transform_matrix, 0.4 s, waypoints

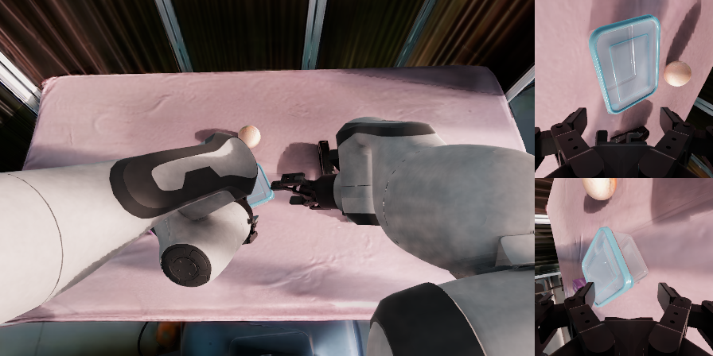R 455 -75 85, 20 76 -62, -17 -60 -78, 70. L 423 6 125, 57 -19 -80, 81 24 53, 80. Camera 164 -43 846, 40 1 -92, 1 -100 -1
right matrix: 0.964 -0.171 0.202 0.455 -0.265 -0.598 0.756 -0.075 -0.009 -0.783 -0.622 0.085; gripper: 0.070
left matrix: -0.086 0.815 0.574 0.423 0.953 0.235 -0.192 0.006 -0.292 0.530 -0.796 0.125; gripper: 0.080

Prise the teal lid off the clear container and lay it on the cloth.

right matrix: 0.964 -0.175 0.198 0.457 -0.264 -0.594 0.760 -0.073 -0.016 -0.785 -0.619 0.080
left matrix: -0.079 0.826 0.558 0.423 0.954 0.225 -0.198 0.008 -0.289 0.516 -0.806 0.125
